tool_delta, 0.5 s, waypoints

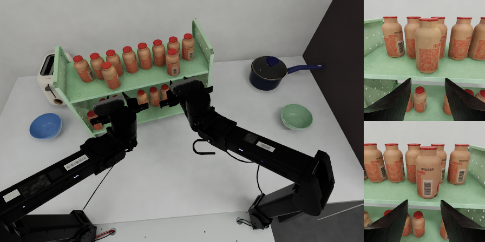R -23 542 505, -34 10 93, 94 1 35, 44. L -217 545 447, -32 11 94, 95 -2 33, 43. Camera 843, -2 84 54, 100 2 0

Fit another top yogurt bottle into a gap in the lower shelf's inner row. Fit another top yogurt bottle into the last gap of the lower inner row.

R563502516492497499499 L568500517495499503499
